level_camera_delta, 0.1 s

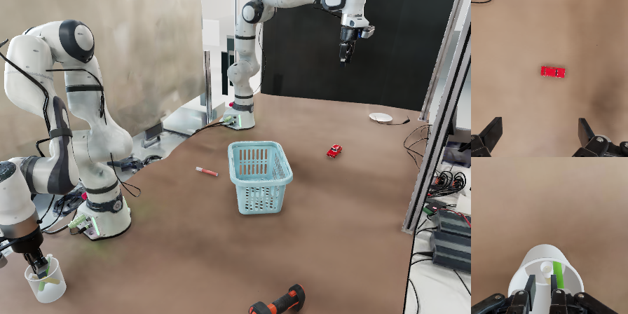R -562 756 650, -6 100 4, -78 -7 62, 22. L 510 399 1537, 1 100 -2, -52 -1 -85, 88. Camera 857, 0 50 86, 100 0 0

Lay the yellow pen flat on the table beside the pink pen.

R491515500502498503501
